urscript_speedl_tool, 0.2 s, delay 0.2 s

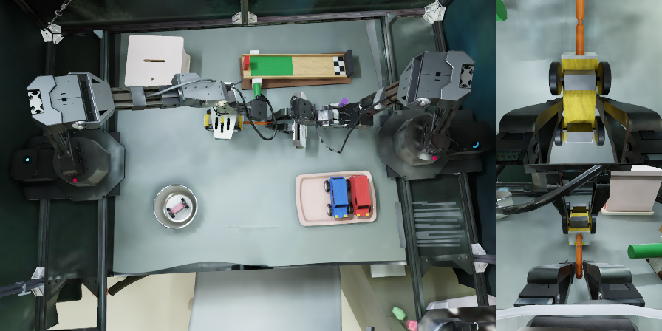R 57 991 301, -94 35 4, 4 -1 100, 7. L -70 988 307, 0 100 0, -3 0 -100, 36. Camera 1029, 0 98 18, 100 0 0

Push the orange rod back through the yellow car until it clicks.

speedl(in_tool([0.008, -0.001, 0.020, 0.00, 0.00, 0.00]), a=5) # right
rq_move(255) # right
speedl(in_tool([0.000, 0.000, 0.000, 0.00, 0.00, 0.00]), a=5) # left
rq_move(255) # left
